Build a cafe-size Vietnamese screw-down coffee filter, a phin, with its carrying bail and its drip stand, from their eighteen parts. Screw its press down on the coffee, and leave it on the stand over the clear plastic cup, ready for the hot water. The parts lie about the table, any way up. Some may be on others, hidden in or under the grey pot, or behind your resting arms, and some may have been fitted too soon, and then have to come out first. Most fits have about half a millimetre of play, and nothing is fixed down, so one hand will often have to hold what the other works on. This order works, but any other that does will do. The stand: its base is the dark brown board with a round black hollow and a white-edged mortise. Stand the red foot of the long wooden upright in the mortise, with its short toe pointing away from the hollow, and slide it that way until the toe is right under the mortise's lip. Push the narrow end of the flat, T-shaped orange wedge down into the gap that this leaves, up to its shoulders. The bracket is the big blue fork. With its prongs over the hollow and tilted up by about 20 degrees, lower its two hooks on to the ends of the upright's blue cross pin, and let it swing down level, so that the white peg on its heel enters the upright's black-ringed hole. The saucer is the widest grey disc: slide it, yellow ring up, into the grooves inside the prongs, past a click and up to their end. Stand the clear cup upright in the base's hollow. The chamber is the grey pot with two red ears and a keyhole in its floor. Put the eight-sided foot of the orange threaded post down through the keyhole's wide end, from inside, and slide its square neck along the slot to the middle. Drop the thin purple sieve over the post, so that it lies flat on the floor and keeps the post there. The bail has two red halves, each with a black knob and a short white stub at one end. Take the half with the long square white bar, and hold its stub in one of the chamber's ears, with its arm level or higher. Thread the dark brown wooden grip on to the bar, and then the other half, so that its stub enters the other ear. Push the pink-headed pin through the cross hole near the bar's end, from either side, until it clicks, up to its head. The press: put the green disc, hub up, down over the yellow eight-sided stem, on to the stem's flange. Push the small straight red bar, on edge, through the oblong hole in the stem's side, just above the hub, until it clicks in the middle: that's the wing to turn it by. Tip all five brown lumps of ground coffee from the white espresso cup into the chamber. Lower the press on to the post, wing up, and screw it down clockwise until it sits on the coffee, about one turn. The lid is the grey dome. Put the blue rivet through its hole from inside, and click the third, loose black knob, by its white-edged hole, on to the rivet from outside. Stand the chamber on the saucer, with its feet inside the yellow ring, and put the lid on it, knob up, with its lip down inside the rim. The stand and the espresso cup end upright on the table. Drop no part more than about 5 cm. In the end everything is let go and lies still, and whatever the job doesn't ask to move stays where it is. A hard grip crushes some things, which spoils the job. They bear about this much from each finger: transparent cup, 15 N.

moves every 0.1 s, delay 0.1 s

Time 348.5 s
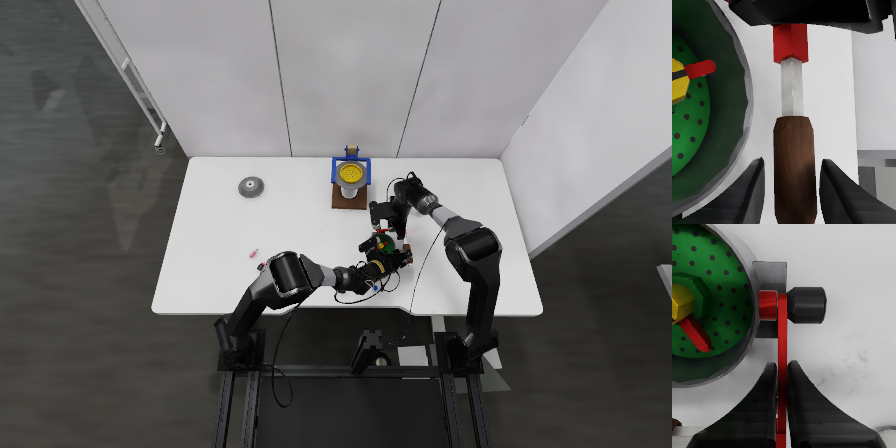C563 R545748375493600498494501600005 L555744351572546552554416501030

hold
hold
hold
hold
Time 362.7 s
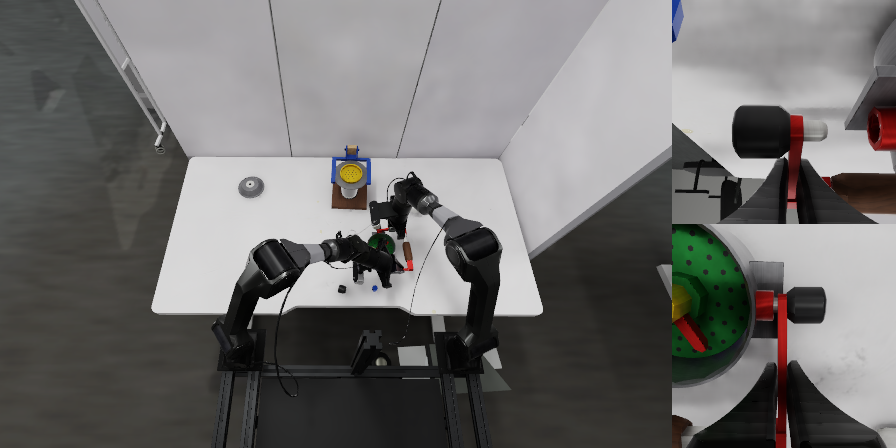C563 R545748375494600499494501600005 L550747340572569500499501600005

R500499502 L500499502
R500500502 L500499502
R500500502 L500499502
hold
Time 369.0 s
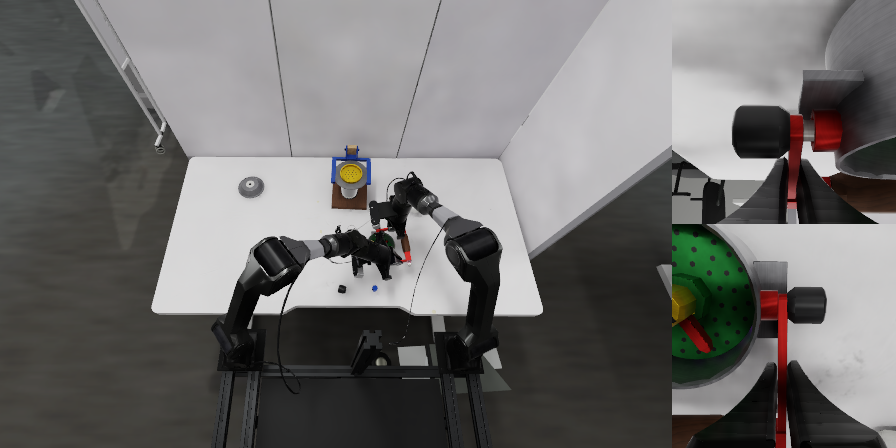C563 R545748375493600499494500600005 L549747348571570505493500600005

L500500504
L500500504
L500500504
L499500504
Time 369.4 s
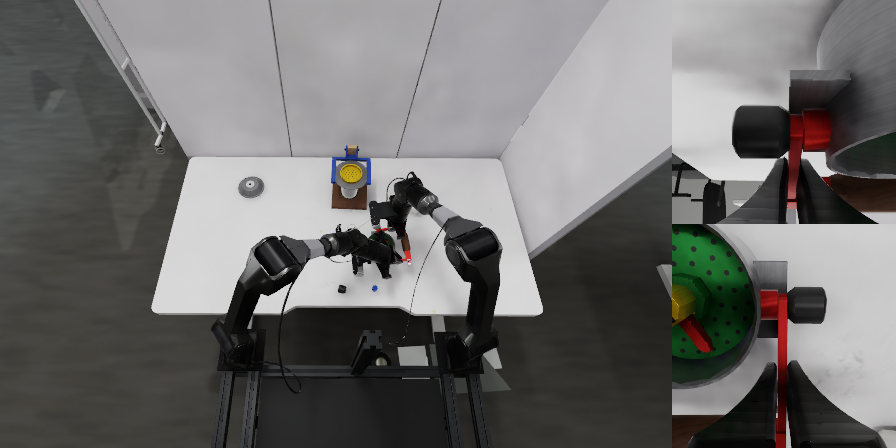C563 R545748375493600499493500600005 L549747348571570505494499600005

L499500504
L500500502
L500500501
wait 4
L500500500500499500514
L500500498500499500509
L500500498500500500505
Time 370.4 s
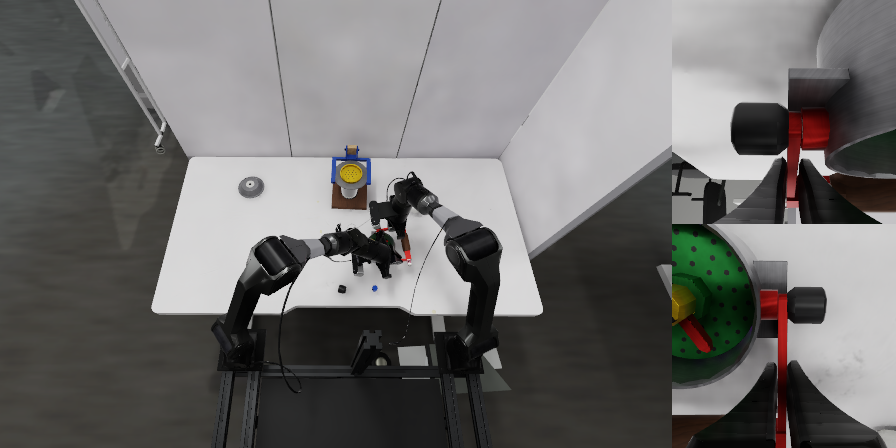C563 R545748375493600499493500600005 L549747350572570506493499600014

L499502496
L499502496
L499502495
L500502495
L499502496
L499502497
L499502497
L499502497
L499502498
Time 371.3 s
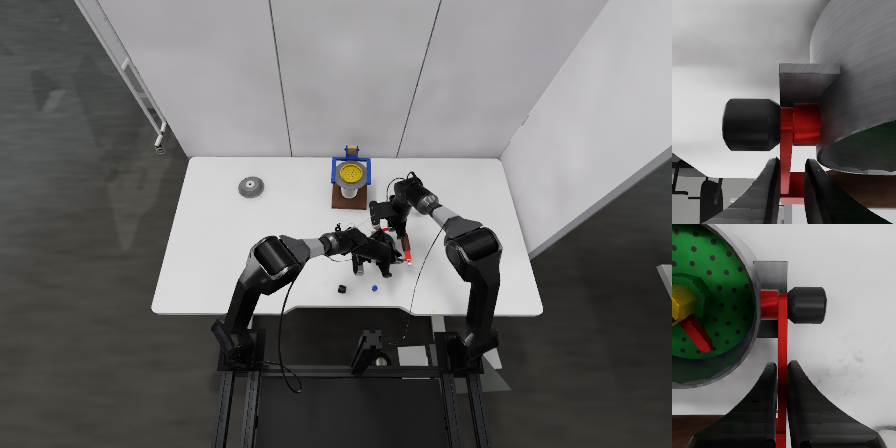C563 R545748375493600499493500600005 L549746349572569506493499600013

L499502498
L500502498
L500501499
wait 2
L490492499
L479483499500499501500
L458482510500495502500
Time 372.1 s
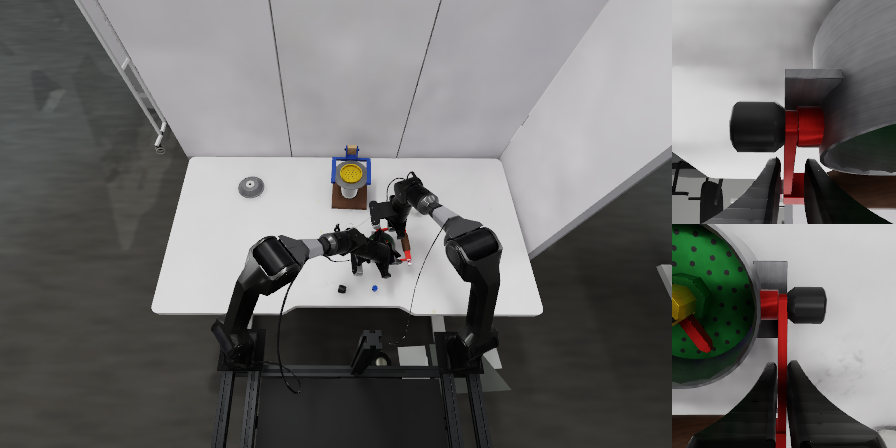C563 R545748375493600499493500600005 L547745349571570506492499600013

L443485520499492503500
L430494528498489504500
L425500529497487505500
L422504524496486505500
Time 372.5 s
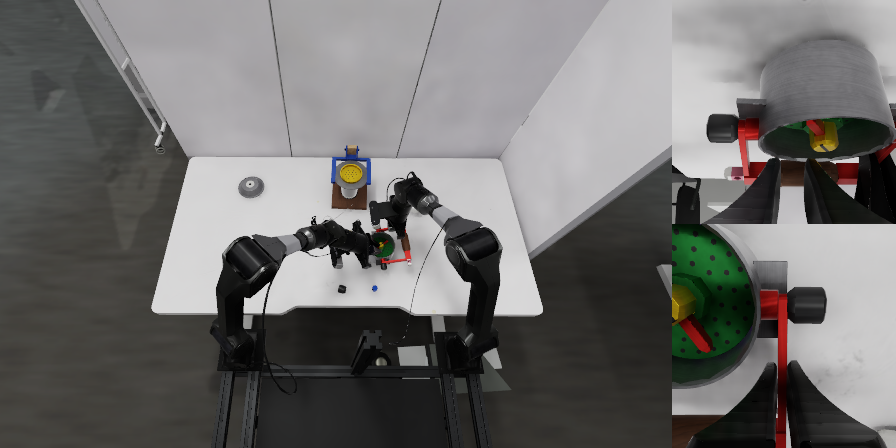C563 R545748375493600499493500600005 L526741358567573516479498598013

L420506521496486505500
L419508514496486505500
L419509510496485505500
L418509504496486505500
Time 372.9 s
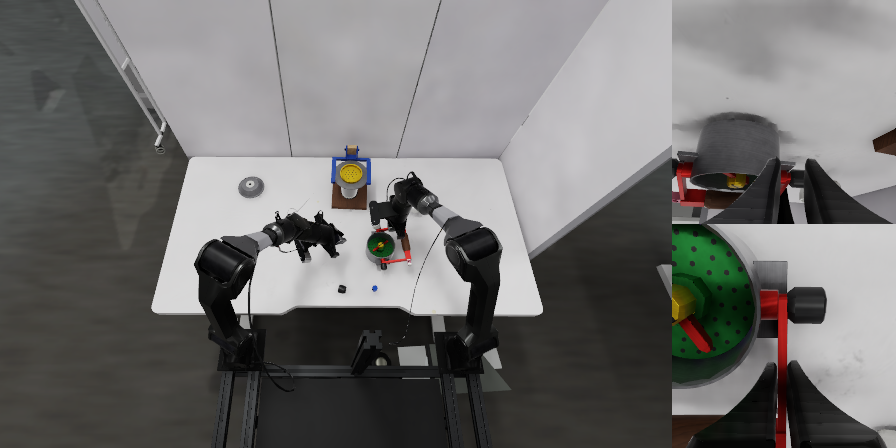C563 R545748375493600499493500600005 L498742366558577526460499592013

L418510500496486505500
L419510494496487505500
L419511491496487504500
L419511486496488504500
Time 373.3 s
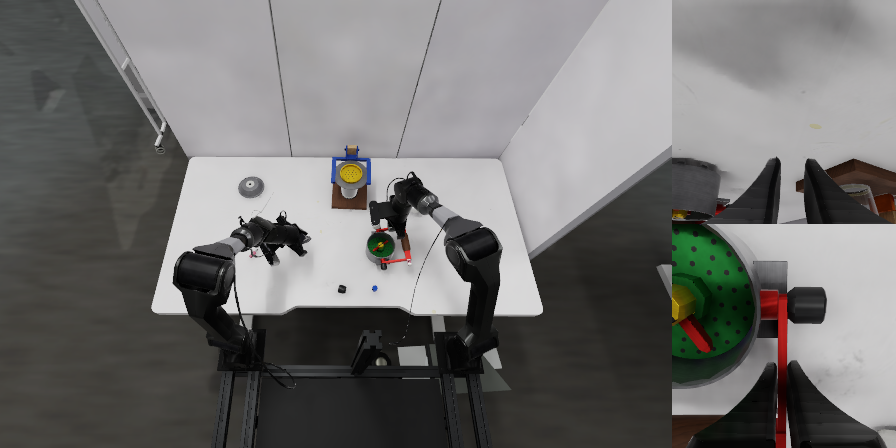C563 R545748375493600499493500600005 L470745367548581533444499583013

L420511483496489505500
L423510479496491505500
L425510476496492505500
L437510474496494503500
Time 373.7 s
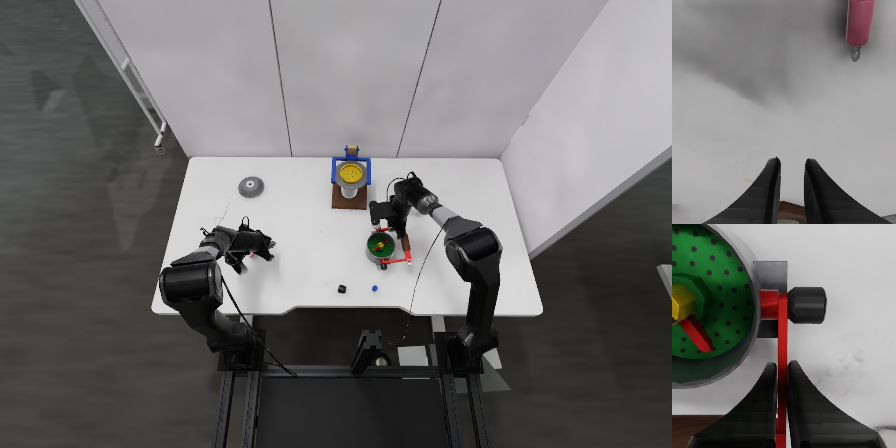C563 R545748375493600499493500600005 L443748363538585538432498573013

L448510473496495502500
L471513482497498500500
L489516490
L500513495498502498500
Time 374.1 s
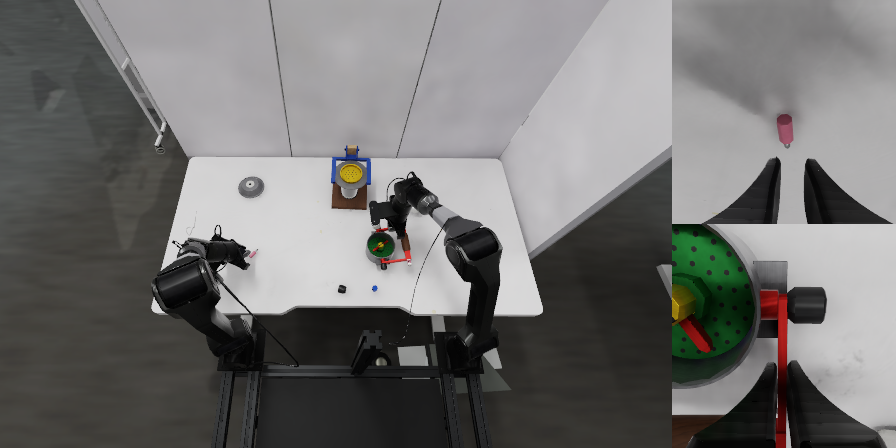C563 R545748375493600499493500600005 L429751357533586538428497570013

L502509497
L501505499
L501504498
L501504498
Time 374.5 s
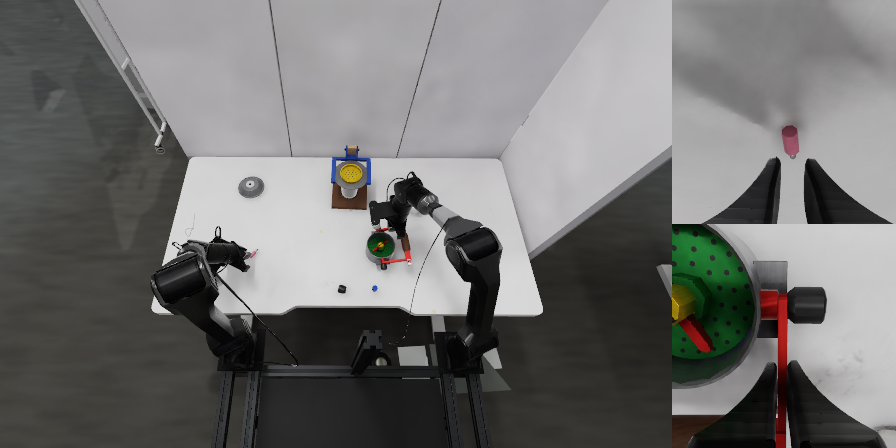C563 R545748375493600499494500600005 L429752357534586537429498571013

L500504498
L500503499
L500502499
hold
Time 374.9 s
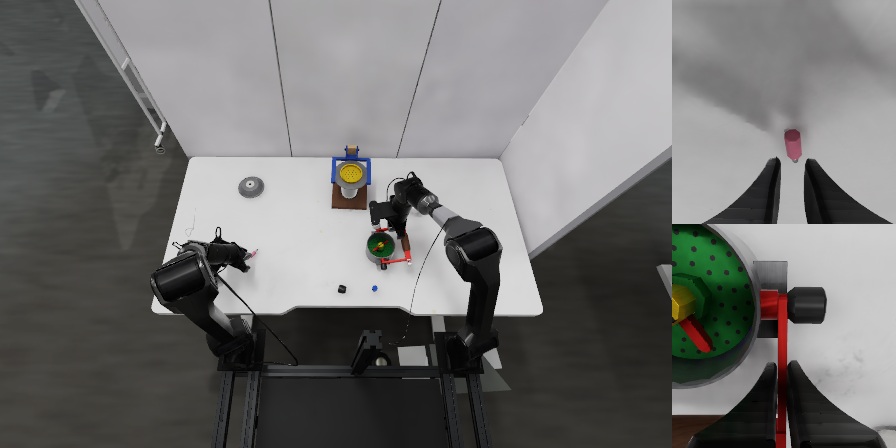C563 R545748375493600499494500600005 L430753357535586536429499571013

hold
hold
L503505503499497499517
L505509506499494499517
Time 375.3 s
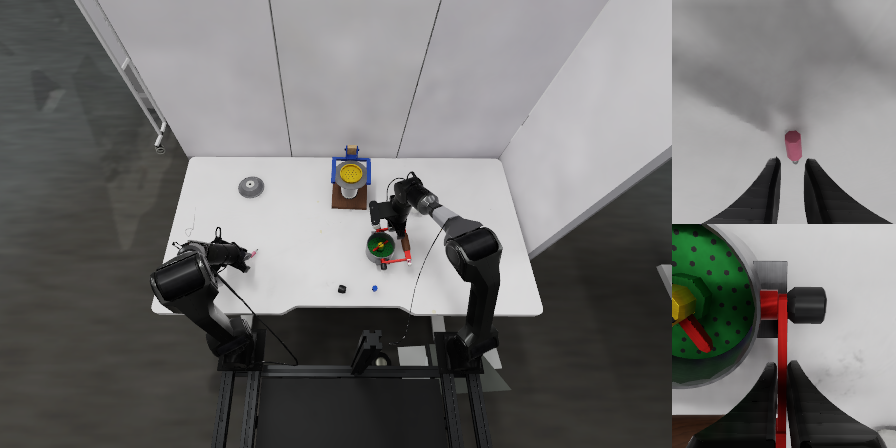C563 R545748375493600499494500600005 L429753357535586536429500570020

L506514508499494499509
L507515508500496499500
L506514507
L506512507
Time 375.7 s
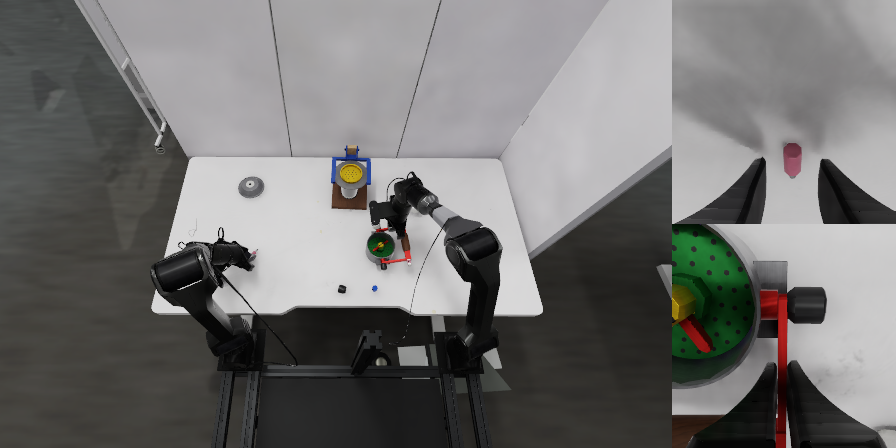C563 R545748375493600499494500600005 L431758359534586538424501565029

L504508505
L503504502
L502501501
hold
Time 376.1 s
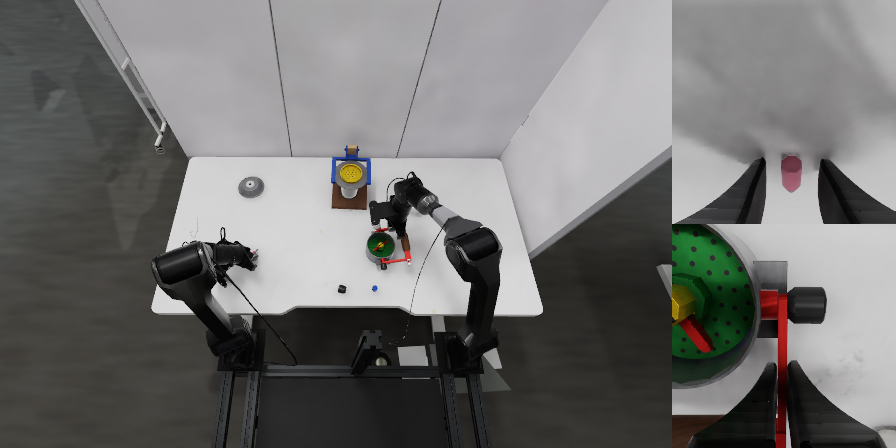C563 R545748375493600499494500600005 L432760360534586538424501565029

hold
hold
L501500500500501501472
L501500500500501501472
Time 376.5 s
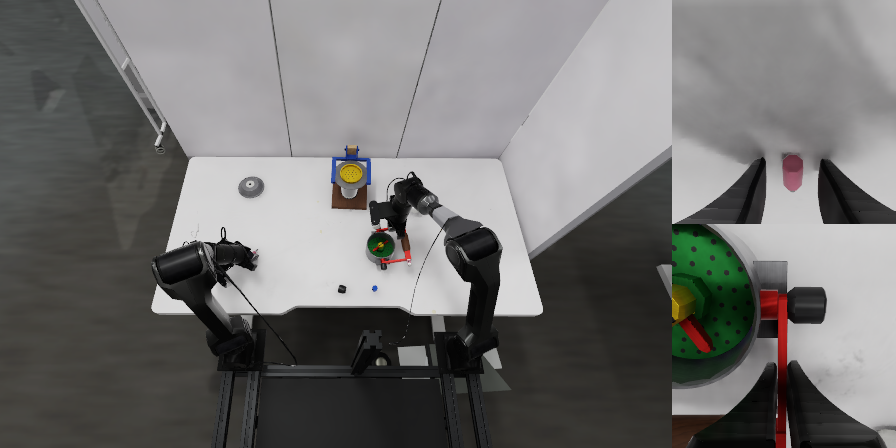C563 R545748375493600499494500600005 L432760360534586538425501566016

L500500500500500501485
L499500500500500500491
L499500500500500500491
L500500500500500500491
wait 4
L499491500
L499482500
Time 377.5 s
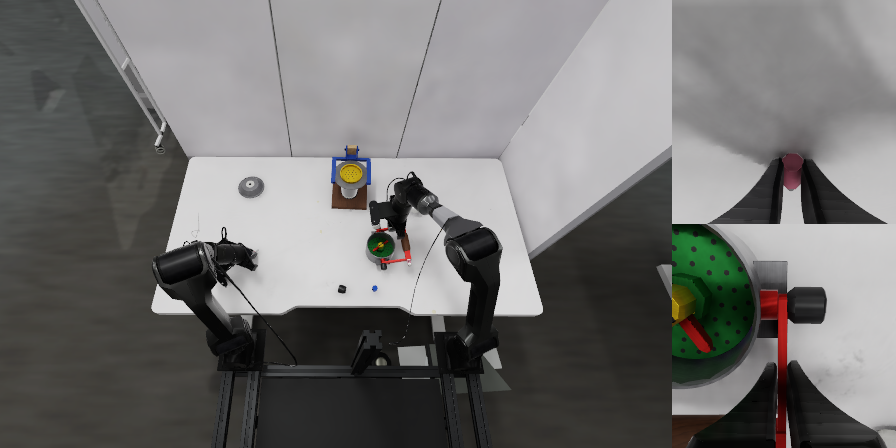C563 R545748375493600499494500600005 L432760360534586538424501566010

L506475503503508506492
L514471509506516511492
L528474516512529518491
L535480521516537523492
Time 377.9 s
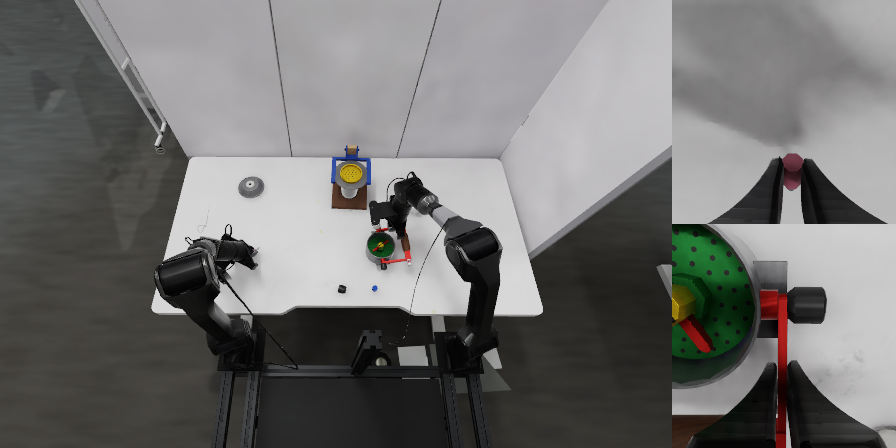C563 R545748375493600499494500600005 L437753361531588536436491576010

L542483524521542526491
L545483525523544526492
L551480523525544525492
L555478521526544525492
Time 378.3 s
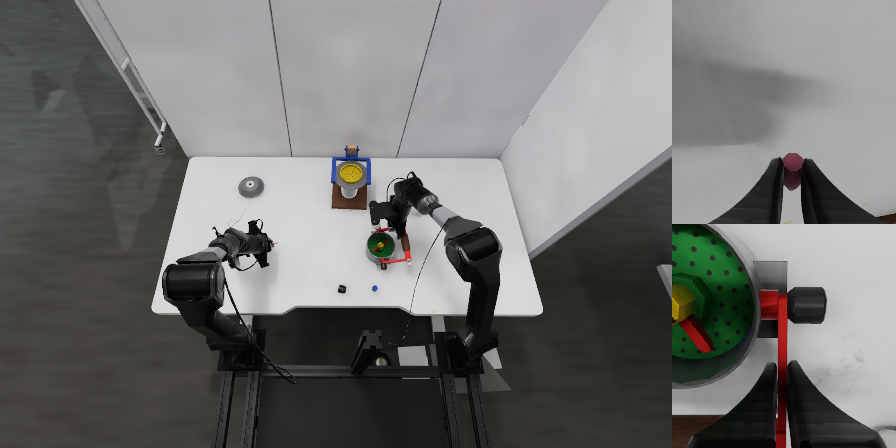C563 R545748375493600499494500600005 L452750366526587541484462591010

L560476516528544524492
L563474512529544523492
L567471506530544522492
L570469501531542521492
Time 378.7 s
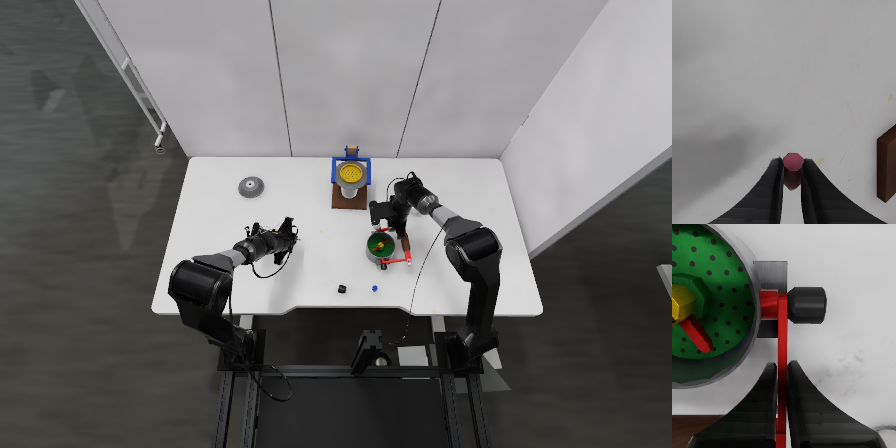C563 R545748375493600499494500600005 L473745367529581551540441570010

L573466493532542520492
L575464488534541520492
L574462481534539518492
L573461476535537516492
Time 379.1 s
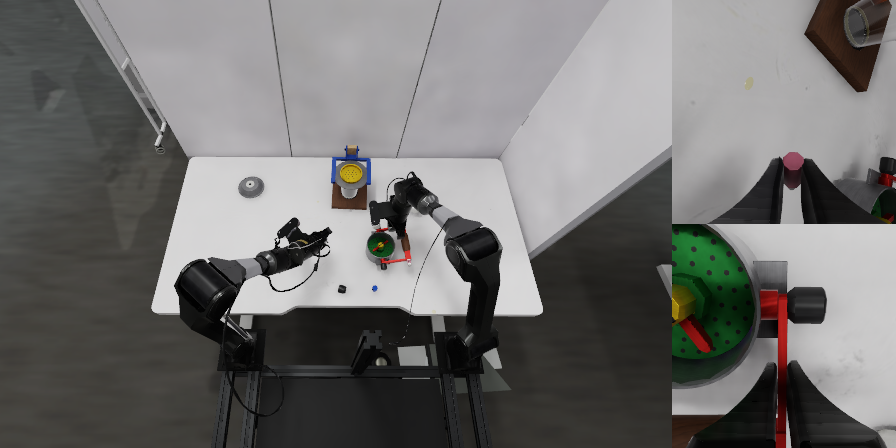C563 R545748375493600499494500600005 L497737361541569560576438519010

L572462470534535515492
L571462466534533513492
L569464462534530512492
L567465459534527510492
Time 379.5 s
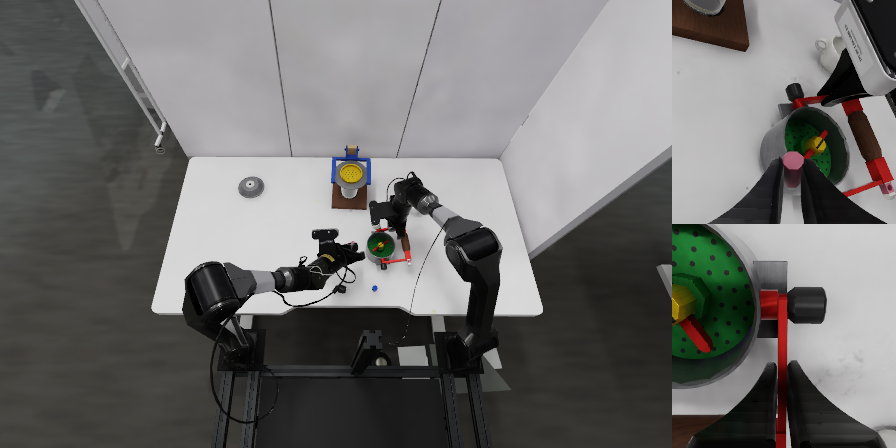C563 R545748375493600499494500600005 L520727349557553563582454465010

L570473465532522509492
L572480472530518508492
L566499496522509507492
L558515515515502505492
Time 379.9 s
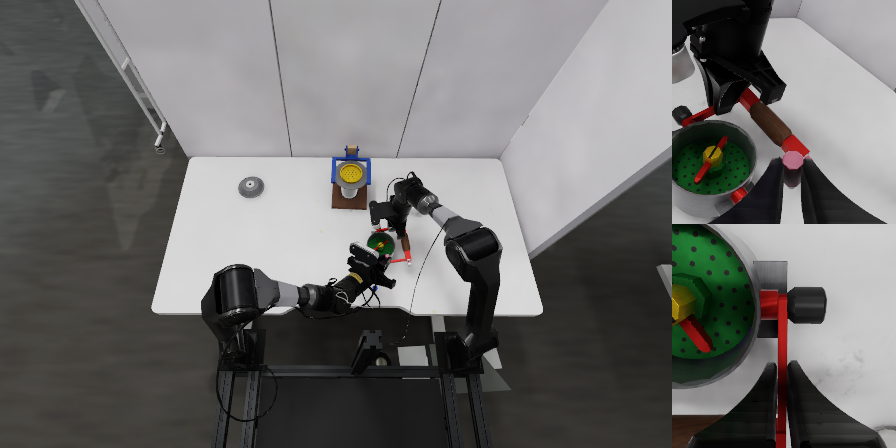C563 R545748375493600499494500600005 L542724338567539563573479435010

L542524522509498503492
L530525519506498501492
L518519513504498500492
L512513508503499498492
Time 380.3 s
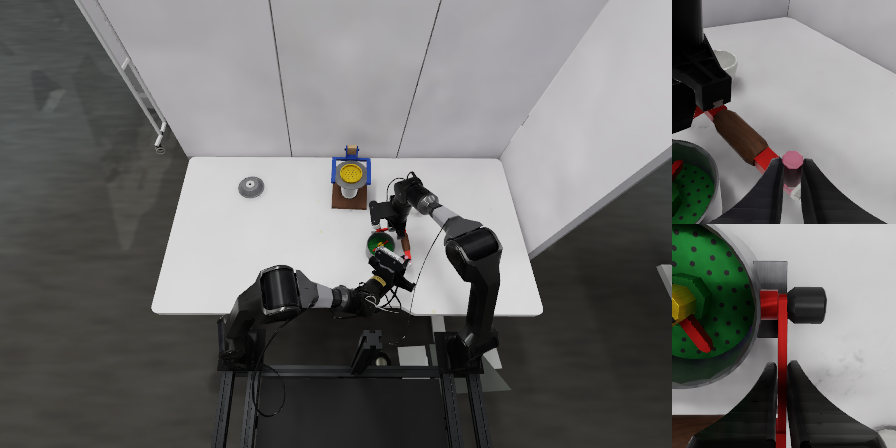C563 R545748375493600499494500600005 L553735343564539566575488435010

L507503505502499497492
L505496504501499497492
L505491504501500497492
L505490504501500497492
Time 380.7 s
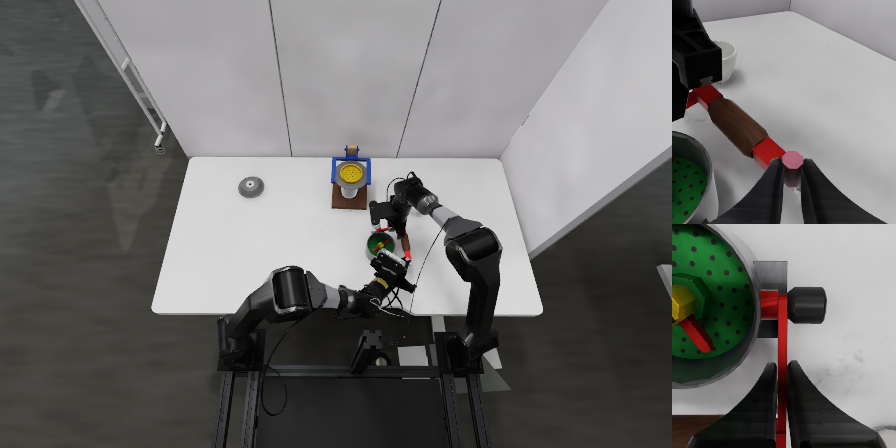C563 R545748375493600499494500600005 L554738343564538567575488435010

L504491503501500497492
L504492503501500497492
L503493503
L501495503
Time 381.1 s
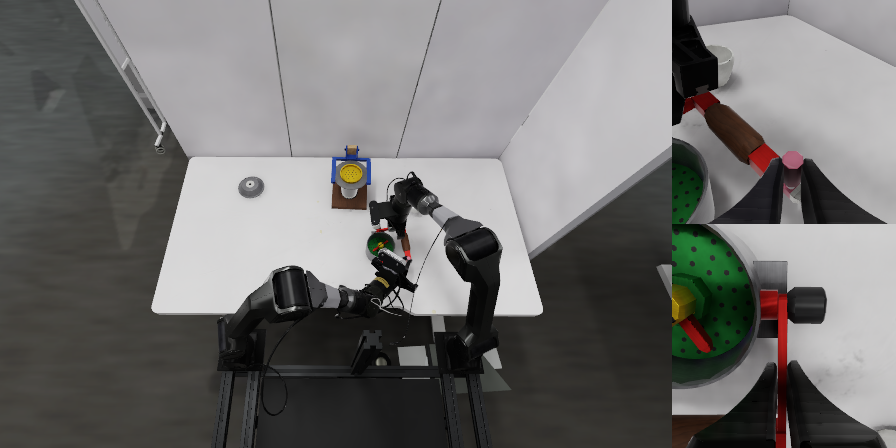C563 R545748375493600499494500600005 L555737344565537567575488435010

L500497502
L500498501
hold
hold
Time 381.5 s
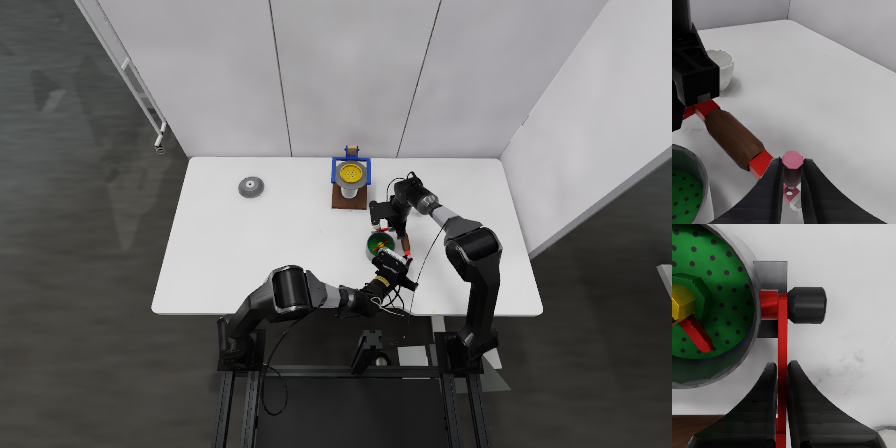C563 R545748375493600499494500600005 L555736344565536567575487435010

L500501500
L500503501
L501506501
L501509501
L501510500
L501511500
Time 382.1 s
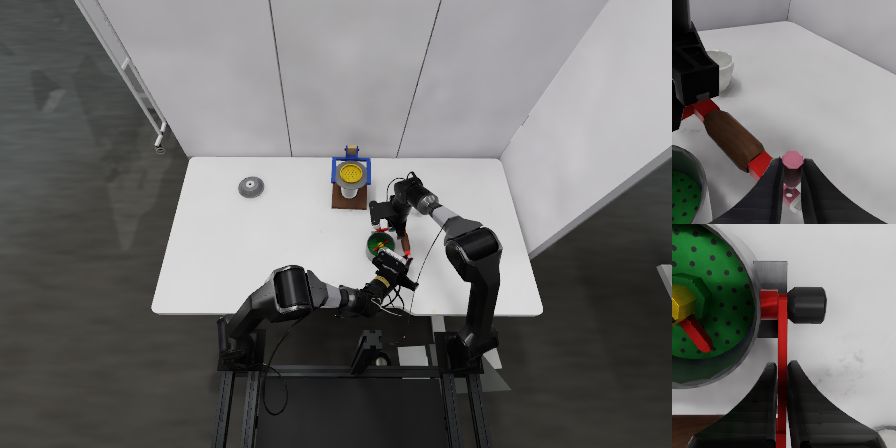C563 R545748375493600499494500600005 L555738345565536567575487435010

L501511500
L502512500
L502512500
L502510499
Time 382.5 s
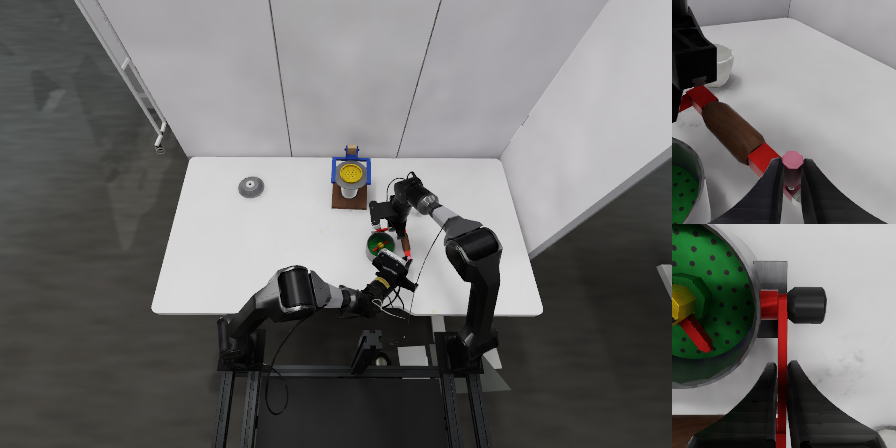C563 R545748375493600499493500600005 L556740345565535567575487435010

L501507499
L500507499
L500507499
L500507499
L500507499
L500507499
L499506499
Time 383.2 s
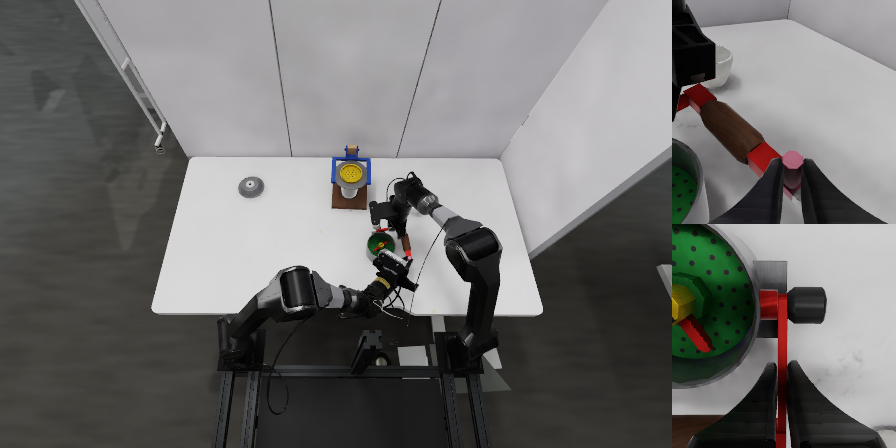C563 R545748376493600499492500600005 L556740345565534568575487435010

L499506499
L499505499
L499505499
L499503499
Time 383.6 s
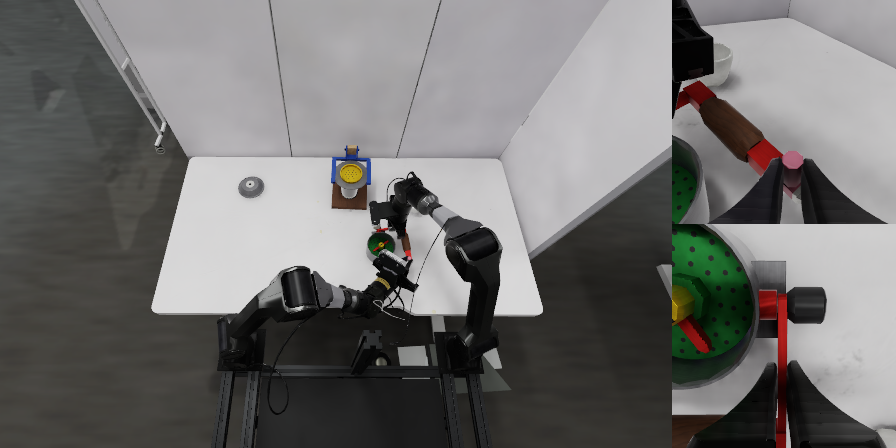C563 R545748376493600500494500600005 L556741345565535568575487435010

hold
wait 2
R499499500 L499502499
R498498500500500501496 L498505499499500501491
R498497499 L498507499498500502491
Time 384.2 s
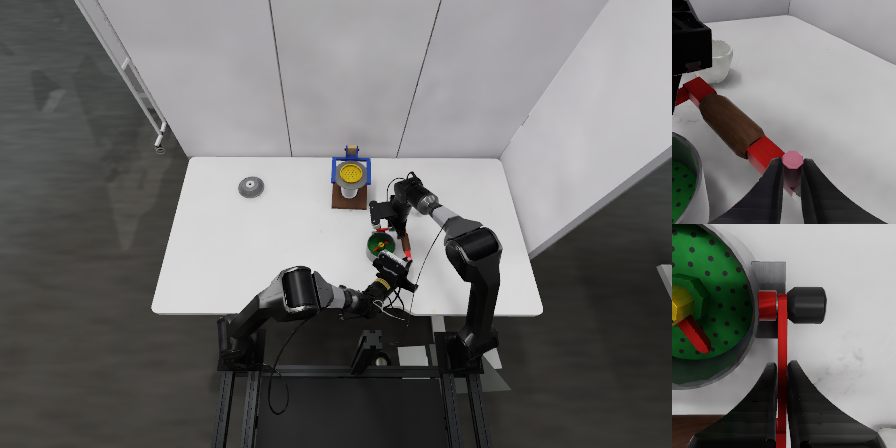C563 R545748376493600499494500600005 L556742345565535568575487435010

R498497499 L497509498498500503491
R498496499 L497511498498500503491
R498496498 L497512497497500503491
R498496499 L497512497497501503491
R498496499 L497512497497501503491
R498496499 L497512497498501503491
R498496499 L497512497498500503491
R498498499 L498507498
R499499500 L499503499499500501491
R500500500 L500499500500500500491
R501501501500501500496 L500496501501500499491
R501501501 L500495501
R501501502 L500494501501500499491
R501501502 L500495501
R501501502 L500495501
R501501502 L500495501
R501501502 L500495501
R501501501 L500495501
R501501501 L500495501
L500495501
L500495501
L500496501
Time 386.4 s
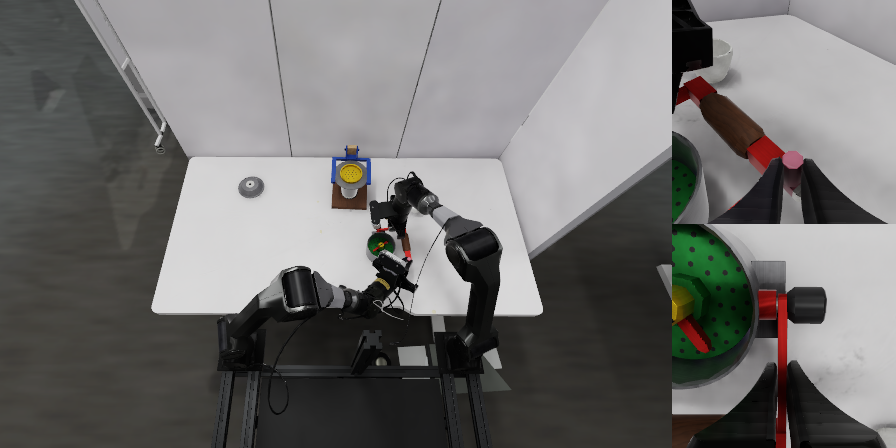C563 R545748375493600499495501600005 L556742345565536567575487435010

L500496502
L501496502
L501497501
L501497501
L501497501
L500497501
L501497501
L500497501
L500497501
L501498501
L501498501
L501498500
L501498500
L500498501
L500498501
hold
L501498500501500500514
L500498500501500500514
L500498501500499500511
hold
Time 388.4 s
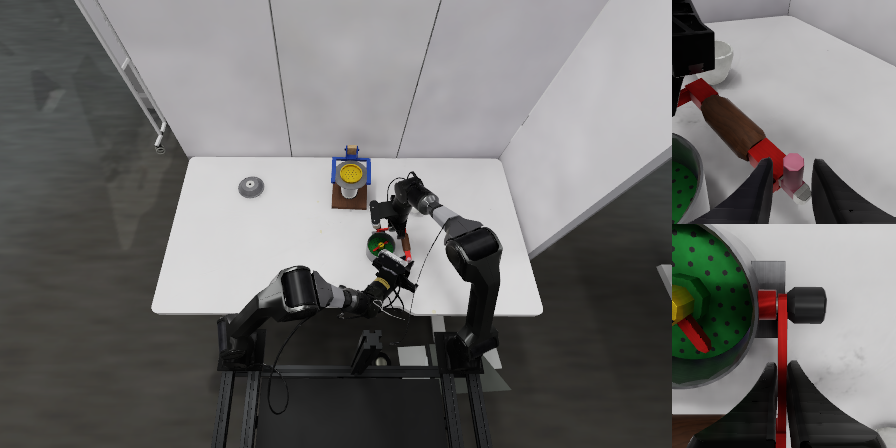C563 R545748375493600499495501600005 L556741345565535567575487435022

hold
hold
L500501499
L500501499
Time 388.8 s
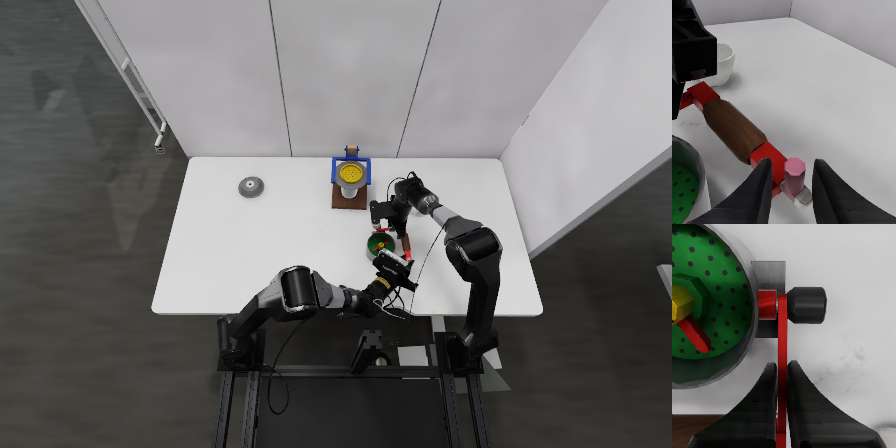C563 R545748375493600499495501600005 L556741345564535568575487435022

L501501498
L501501498
L501501498
L501501498
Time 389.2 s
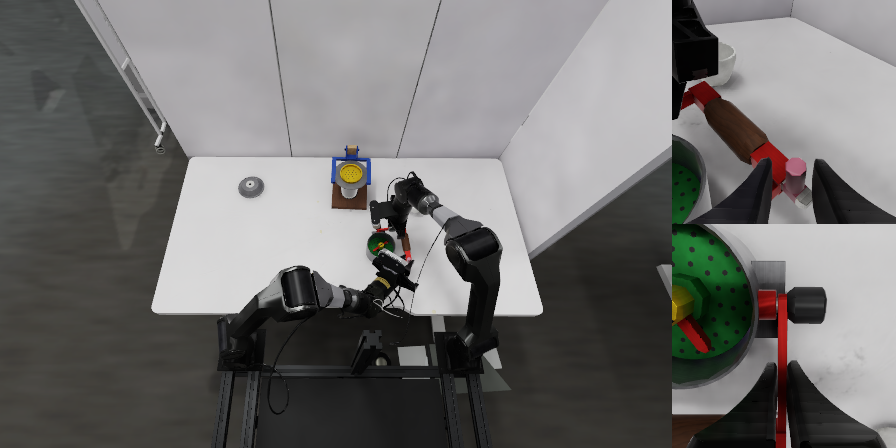C563 R545748375493600499495501600005 L556741345564535568575487436022

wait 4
L491496491
L482491482
L471471489497501497500
L464453501495501494500
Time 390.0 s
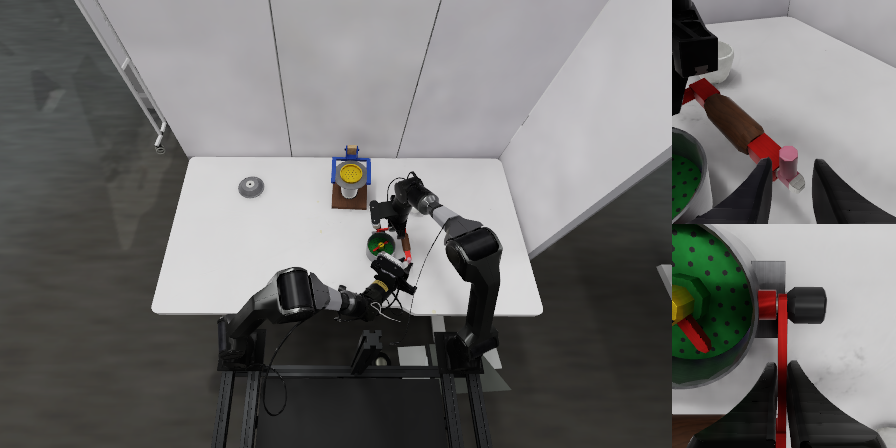C563 R545748375493600499495501600005 L552737341565536567575487435022

L457440511493502492500
L454437515492504492500
L448442512493505494500
L444447508494506496500
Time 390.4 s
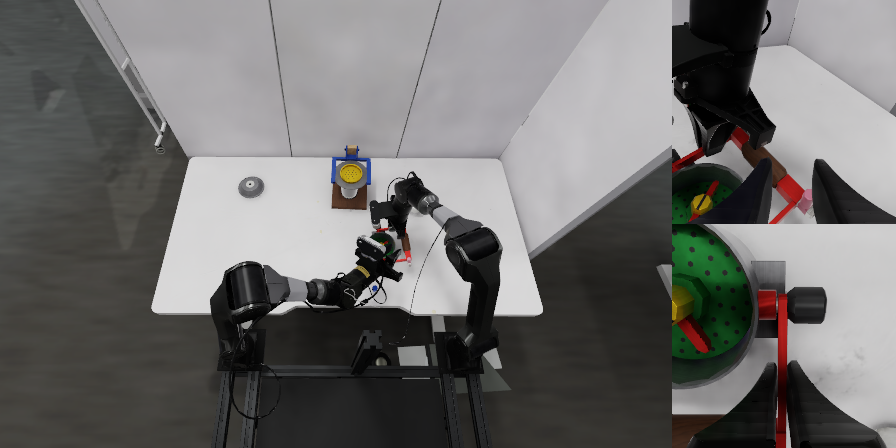C563 R545748375493600499495501600005 L538714346570532564571473435022

L438454500496505498500
L434460496497504500500
L428470493498502503500
L424479492499500505500
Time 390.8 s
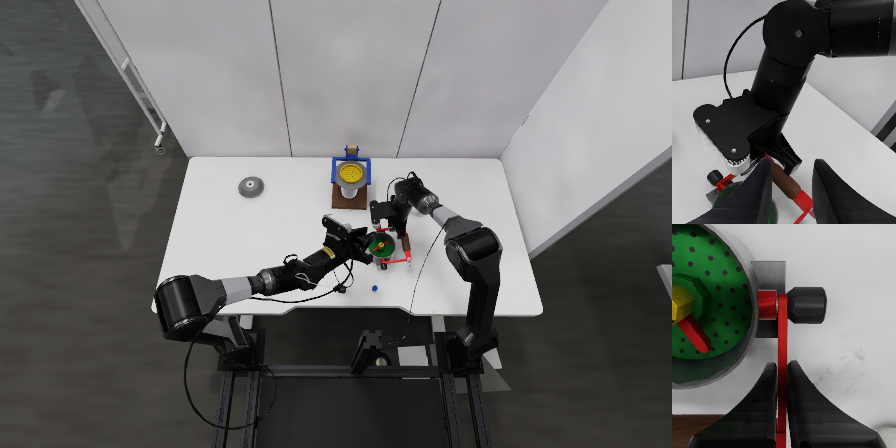C563 R545748375493600499495501600005 L517695347574530560567468433022

L420492494499495509500
L418501497499492512500
L417511502497486516500
L416518505495482518500
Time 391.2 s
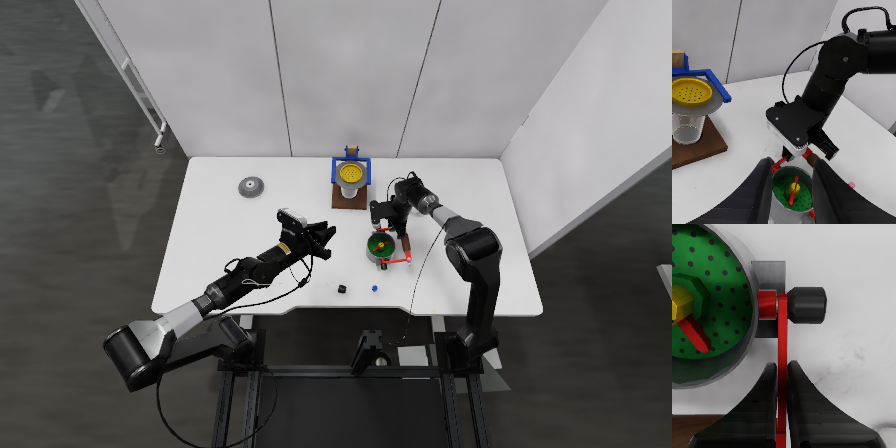C563 R545748375493600499495501600005 L491690348566534567575474439022

L414523508491476518500
L414525508489474518500
L413524506485471515500
L413521504485469514500
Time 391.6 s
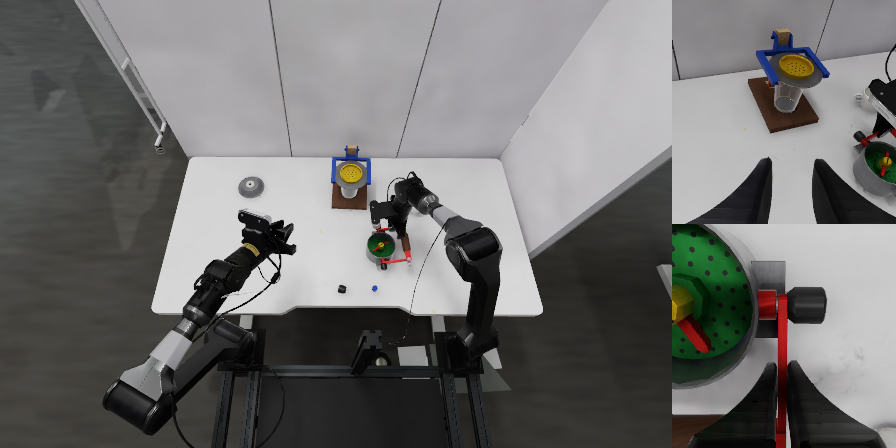C563 R545748375493600499495501600005 L463696352537551578592486464022

L415517500484469512500
L416515496483469512500
L427513493484472508500
L437511490486475506500
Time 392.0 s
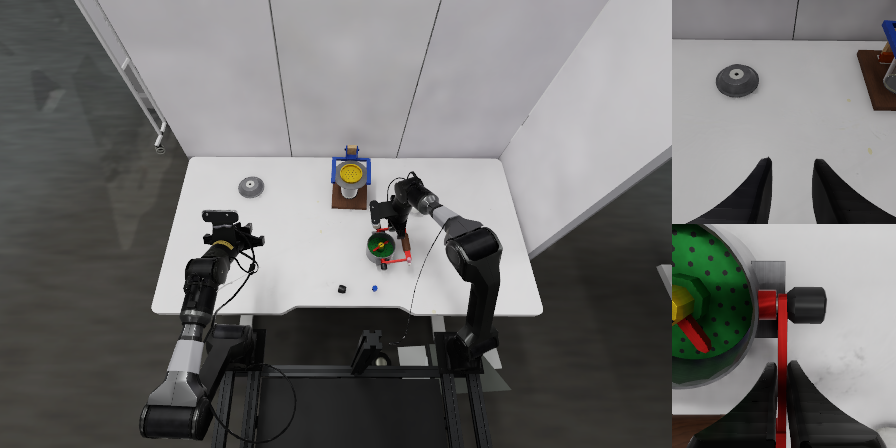C563 R545748375493600499495501600005 L436699352503564577600496499022

L449512490487479504500
L455510489488481502500
L471508492491487501500
L484507495494493500500
